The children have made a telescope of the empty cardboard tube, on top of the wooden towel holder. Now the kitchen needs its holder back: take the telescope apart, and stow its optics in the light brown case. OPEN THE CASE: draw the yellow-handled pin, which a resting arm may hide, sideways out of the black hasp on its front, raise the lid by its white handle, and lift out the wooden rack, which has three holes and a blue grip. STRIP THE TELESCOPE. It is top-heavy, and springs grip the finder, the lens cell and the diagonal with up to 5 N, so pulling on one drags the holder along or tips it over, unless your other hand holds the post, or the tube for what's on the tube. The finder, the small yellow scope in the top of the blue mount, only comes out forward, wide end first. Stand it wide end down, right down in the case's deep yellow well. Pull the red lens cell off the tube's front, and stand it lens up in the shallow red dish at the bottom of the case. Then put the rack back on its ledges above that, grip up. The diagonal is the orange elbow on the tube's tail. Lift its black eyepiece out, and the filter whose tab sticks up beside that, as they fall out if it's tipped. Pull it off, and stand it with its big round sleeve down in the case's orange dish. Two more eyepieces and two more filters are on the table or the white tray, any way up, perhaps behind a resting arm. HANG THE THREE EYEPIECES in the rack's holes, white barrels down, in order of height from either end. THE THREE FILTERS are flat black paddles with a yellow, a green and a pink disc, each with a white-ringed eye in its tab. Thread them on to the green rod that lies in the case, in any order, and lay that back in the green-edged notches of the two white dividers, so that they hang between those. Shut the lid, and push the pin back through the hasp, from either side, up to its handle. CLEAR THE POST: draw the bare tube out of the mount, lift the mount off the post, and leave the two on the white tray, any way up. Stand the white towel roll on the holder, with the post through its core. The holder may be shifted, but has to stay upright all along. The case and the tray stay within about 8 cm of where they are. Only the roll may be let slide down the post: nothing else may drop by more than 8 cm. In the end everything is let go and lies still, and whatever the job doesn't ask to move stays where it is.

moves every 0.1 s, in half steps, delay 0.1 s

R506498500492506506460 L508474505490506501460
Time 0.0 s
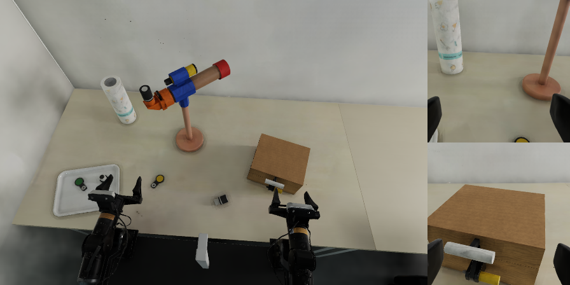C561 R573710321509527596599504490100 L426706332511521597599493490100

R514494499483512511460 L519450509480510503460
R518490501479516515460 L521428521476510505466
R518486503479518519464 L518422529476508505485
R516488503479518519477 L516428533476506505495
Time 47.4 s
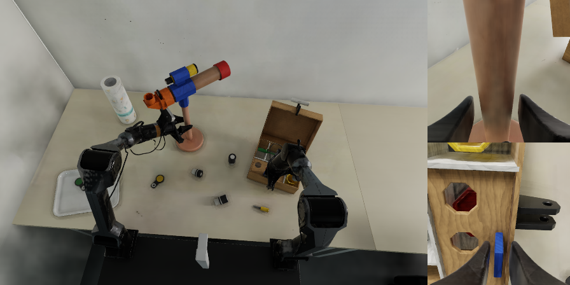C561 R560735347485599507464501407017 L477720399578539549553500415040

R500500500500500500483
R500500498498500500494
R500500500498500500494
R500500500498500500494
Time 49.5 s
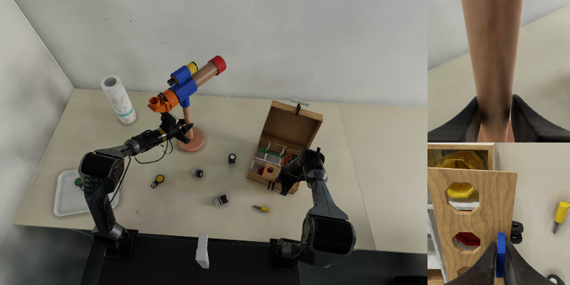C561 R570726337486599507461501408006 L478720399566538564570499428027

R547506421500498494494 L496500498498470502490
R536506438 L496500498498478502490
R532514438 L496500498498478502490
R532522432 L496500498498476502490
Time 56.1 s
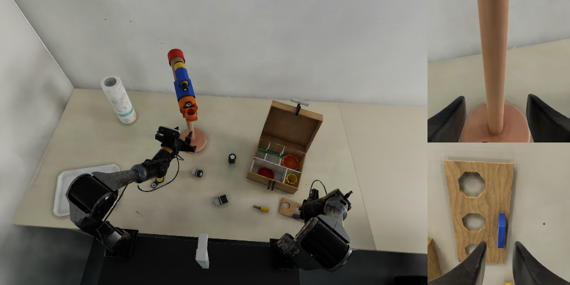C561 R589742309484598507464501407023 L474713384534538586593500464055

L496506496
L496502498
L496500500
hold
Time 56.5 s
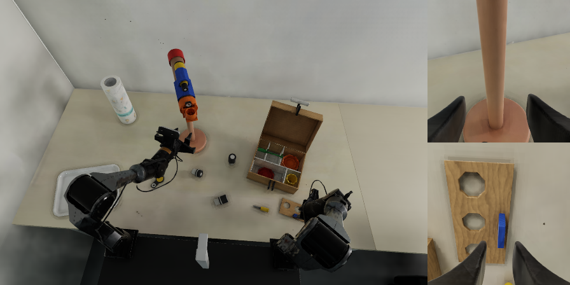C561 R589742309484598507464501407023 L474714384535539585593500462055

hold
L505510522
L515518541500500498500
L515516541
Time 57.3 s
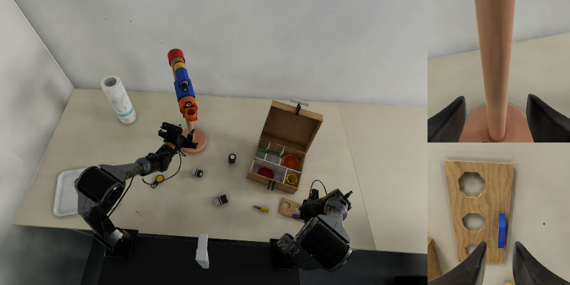C561 R589742309484598507464501407023 L476718391535541585593500462055

L512508525
L509504523
L509500523
L509500523
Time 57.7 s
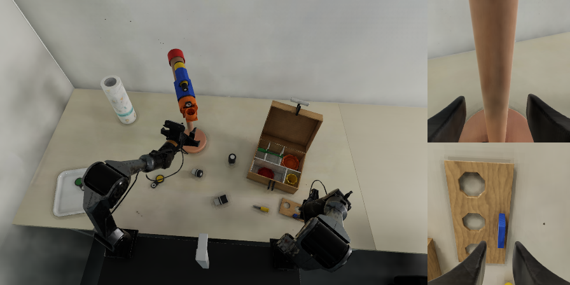C561 R589742309484598507464501407023 L477720394535541584593500462055

L509502523
L507502522
L505500518
L505498512
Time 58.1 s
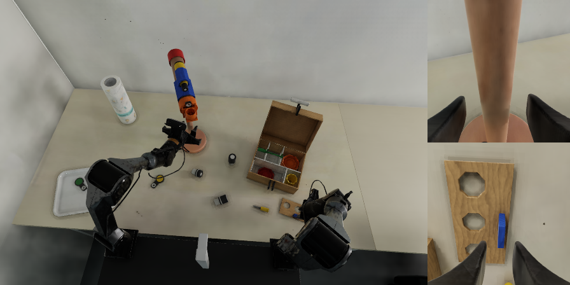C561 R589742309484598507464501407023 L478721397535540585593500462055

L505498510504500498484
L502498508504500498484
L502496508504500498492
L502496508
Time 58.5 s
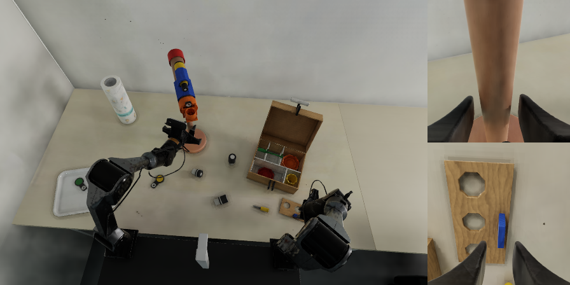C561 R589742309484598507464501407023 L479721397535540585592500462040

L502496506
L502498504
L500498504500500500460
L500500502500500500460
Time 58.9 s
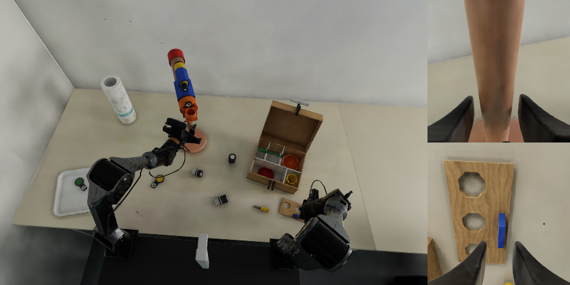C561 R589742309484598507464501407023 L479721398535539585593500462033

L500500500500500500475
L500500500500500500474
L500500500500500500474
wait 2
L498500500500488500490
L498498500500478500490
L494498500500466500490
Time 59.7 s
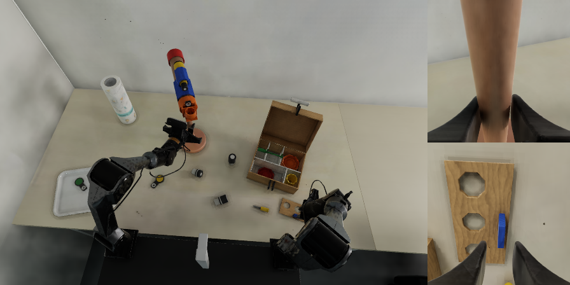C561 R589742309484598507464501407023 L479721398533539586594499465026

L494498500498458500490
L492498500498454500490
L492498498498452500490
L490498499500452500490
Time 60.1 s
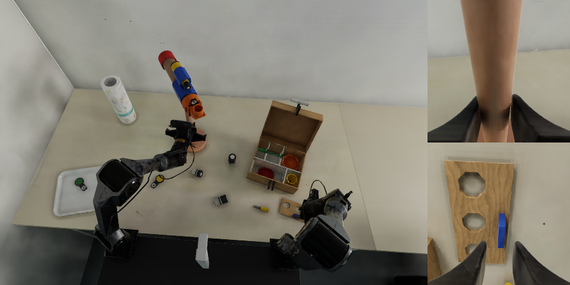C561 R589742309484598507464501407023 L479721398513539591599499486026

L488498497500452500490
L488500497500460500490
L490500495498468500490
L494500494498480500490
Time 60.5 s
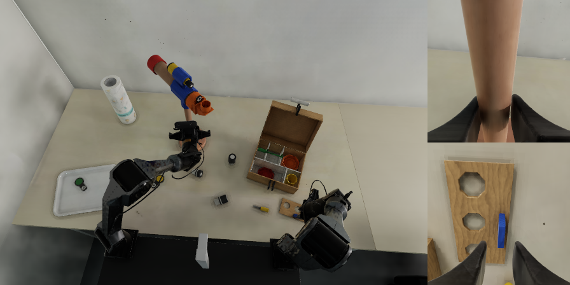C561 R589742309484598507464501407023 L478721399491539592599499510026

L498500494498490500490
L498500494
L498500496
L500500496
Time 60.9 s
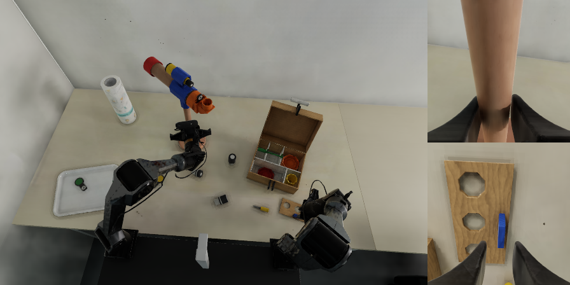C561 R589742309484598507464501407023 L478721399486539591599499516026

L500500496
L500500496
hold
hold
hold
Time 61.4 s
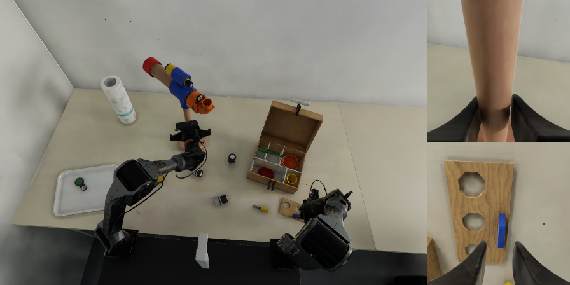C561 R589742309484598507464501407023 L477721399485539591599499517026

hold
R507490518504488494536 L500500498500500500530
R514480537507478490536 L502500498500500500530
R520470559513468485521 L500500498500500500524
R520464571517460485500 L502500500500502502505
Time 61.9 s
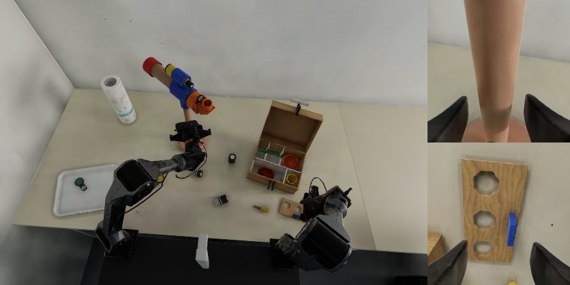C561 R591740312487599509470505405057 L477721398484539591598499518053

R511474549511470489500
R505474550511468489500 L505488476
R501472556511466489500 L509480449
R503476546509472491500 L509480453
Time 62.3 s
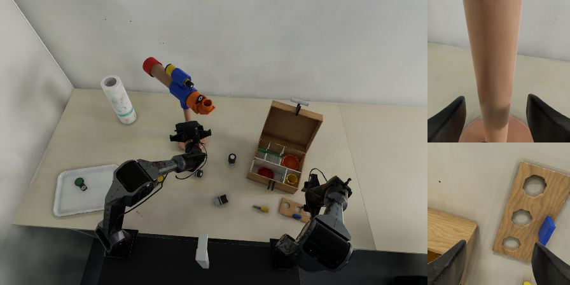C561 R593735322493599516488515402058 L478720396485539591599500517055

R501472552509470489500 L493474450499504488500
R496468558511466487500 L477468447499506476500
R495474548509470489500 L477476457499504476500
R493472551509468489500 L482480469496508470495
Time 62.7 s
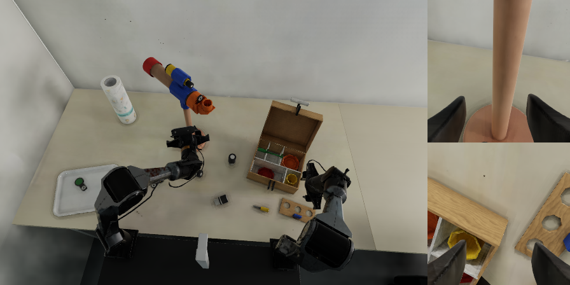C561 R593729332496597522506522403058 L476715388488540591599494516055

R489468557511466487500 L478486475494512466495
R491472549509470489500 L483490483494512470500
R487468551511470489500 L485488489494510468500
R481464557513466487500 L490482493496510464500
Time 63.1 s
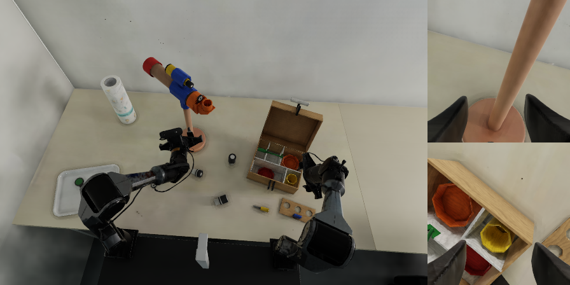C561 R592724341498596528523528407058 L472711383498542591597478512051

R483468549511470489500 L494486494496510470500
R479464551511470489500 L496480498496510468500
R475460556513468487500 L500472502494510466500
R477466548511472489500 L500476504494508470500
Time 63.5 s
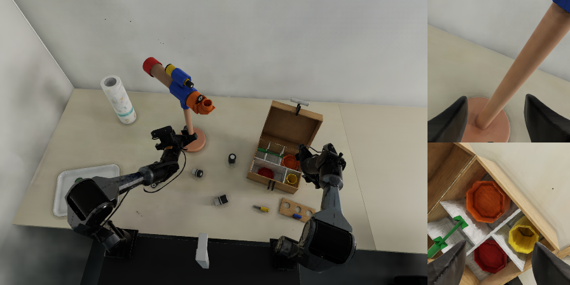C561 R589717349499594535539533414058 L470707383510543590592461509051

R469458552513466487500 L496466506492508466500
R462450558515462485500 L493456508490510463500
R452440565519458483500 L484444505487510457500
R446436565521456483500 L480434501487510455500
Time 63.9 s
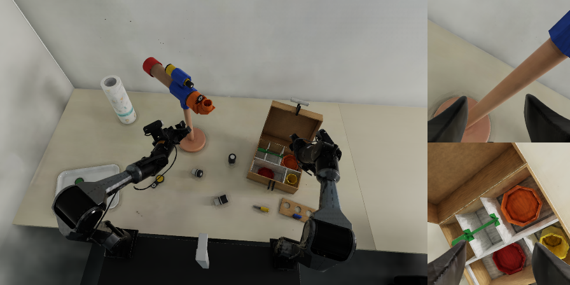C561 R583709359498590544556537426058 L468701384520543588583444508051

R440434562521456483500 L475422491487512453500
R436432560523456483500 L471416484485514455500
R429430554523456483500 L472408476485514455500
R427428551523456483500 L476404471485516455500
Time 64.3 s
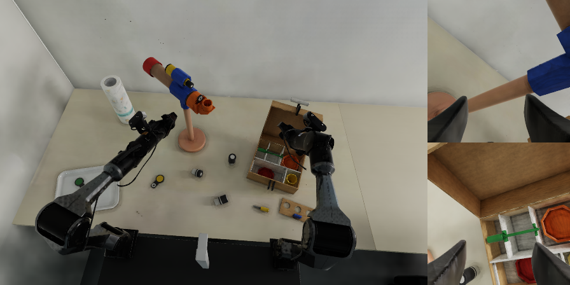C561 R573697369494584554575540447058 L463688383535541584565425509051

R423426547525458482500 L485402487485514455500
R420426543525458482500 L494398502485514455500
R416424535525458482500 L504396532487512453500
R416422531527458482500 L511398551487512453500
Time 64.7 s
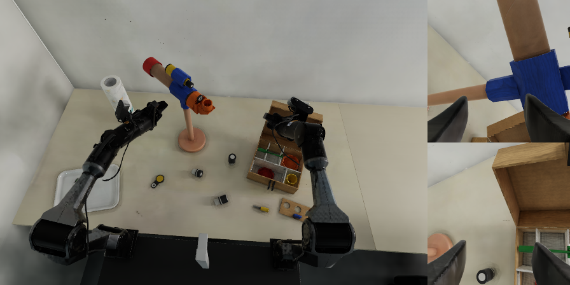C561 R560685377486576563588539473058 L459670383550535579546412511051

R411420526529458482500 L512406565487514453500
R411420520529460482500 L510410569485516453500
R417426515527464486500 L507430552488514463500
R427432511525468488500 L504450536490512473500
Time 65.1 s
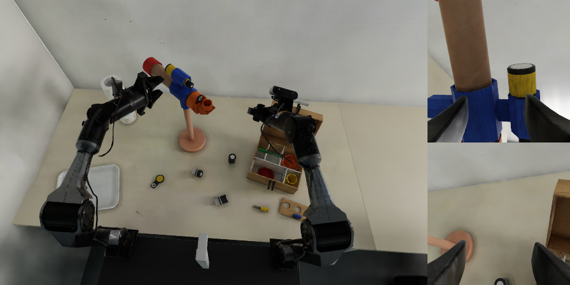C561 R544671380477567570594533499058 L460653394561525575523404513051

R434440506521472489500 L503466524493510480500
R436442502521474491500 L503482514495508486500
R434442498521474491500 L502494506496506492500
R436444496521474491500 L502500502496506494500
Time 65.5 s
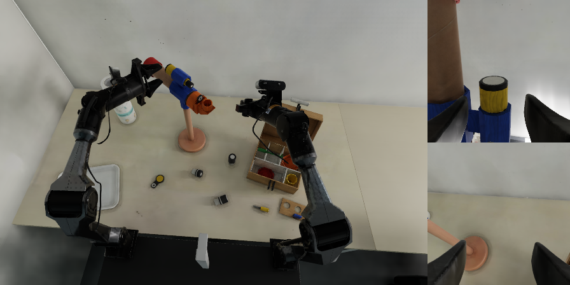C561 R533660381468559574594528518058 L460647398566520573514402515051

R436442494523474491500 L502500500496504496500
R435442490523474491500
R435440488523474491500
R431442490526474492500
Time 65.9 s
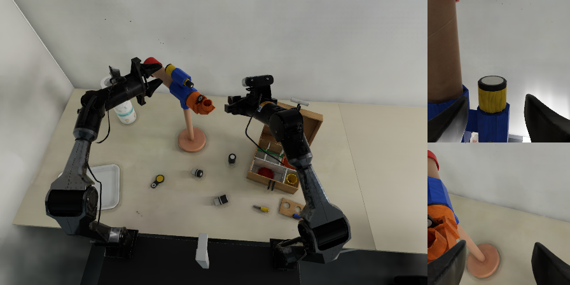C561 R522651379459552575591521535058 L460647399567520572512402516051

R427446492526472492500
R432454496524474495500
R424470509522474497500
R417482519522472499500
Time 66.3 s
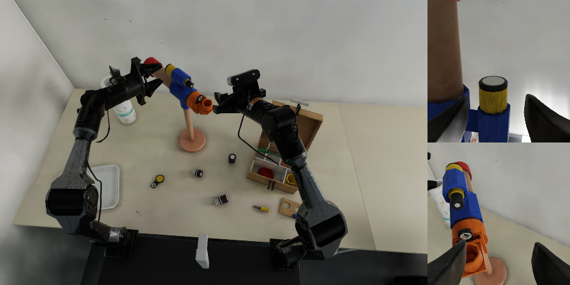C561 R511642377450544575586512550059 L460647399567520571512402517051

R415490525520472499500
R420502533520476501500
R428508537518480503500
R438508538516484505500
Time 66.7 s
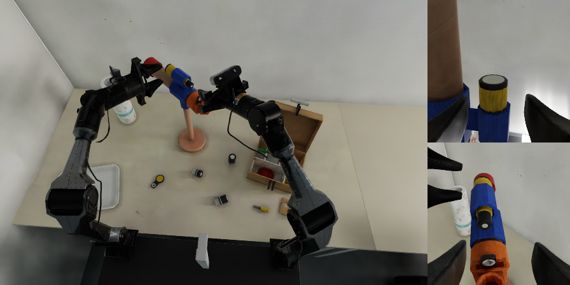C561 R498642381440538571578506563059 L461647398568520571512402517051

R450506533512486503500
R461502524510490503500
R469500518510492503500
R473500516510494503500
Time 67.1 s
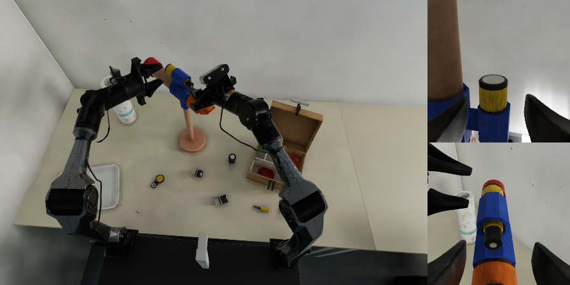C561 R491645386435534568573503568059 L461647398568520571512402517051

R477498515508494503500
R481500513506496504500
R483498511506496504500
R483498511506496504500
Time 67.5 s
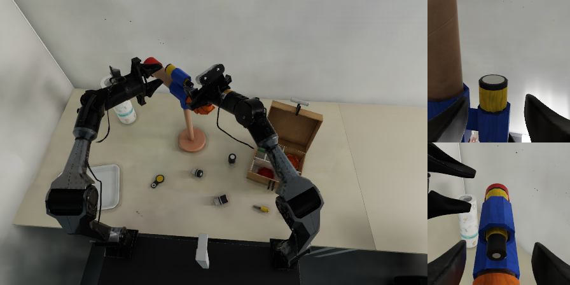C561 R488646389433531567571501570059 L461647398568520571512402517051

R483500513506496504500
R485498511506498504500
R488496507
R492494502
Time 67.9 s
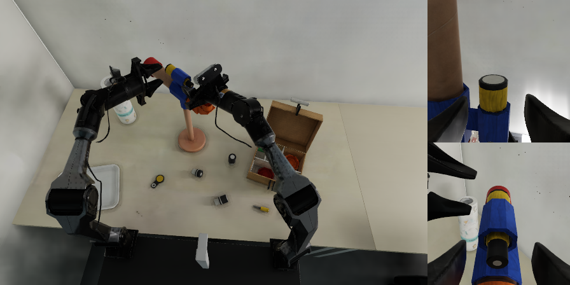C561 R486647390432529567570501571059 L461647398568520571512402517051

R496494502
R496494502
R496494502
R496494502
R498496500
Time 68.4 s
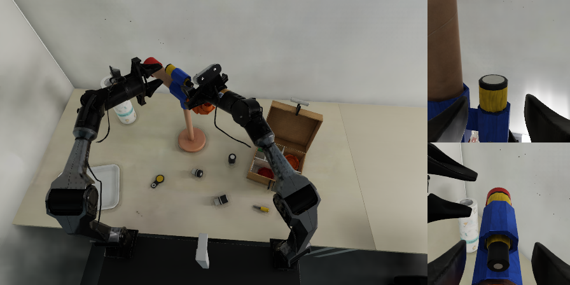C561 R485647390431528567570500571059 L461647398568520571512402517051

hold
hold
hold
hold
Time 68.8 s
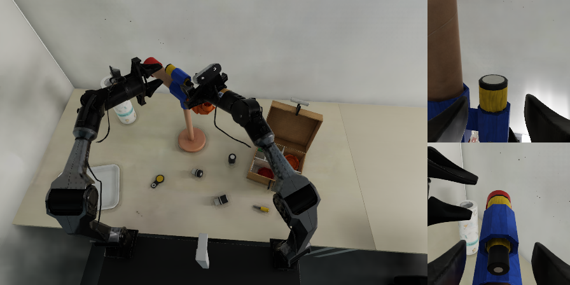C561 R485646390431527567570500572059 L461647398568520571512402517051

hold
R483508517 L515506511502500500500
R466514534502498500500 L529514522504500502500
R460516539 L538514534
R466516536 L543514539
R481508521 L536508536
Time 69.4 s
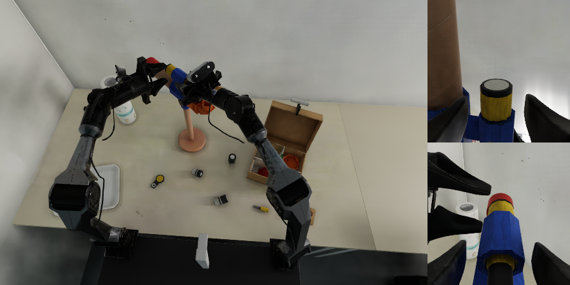C561 R480648395430526566569500573059 L465649402568520571512402516051

R495502508 L528506530
R500500502500502498491 L515504517
R500500500500500498491 L507502510
L502502504
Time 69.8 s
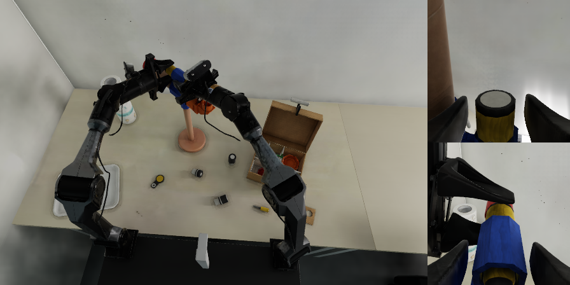C561 R478649397430526567569499572053 L469650406568519571512402516051

hold
hold
hold
L502502502502500502491
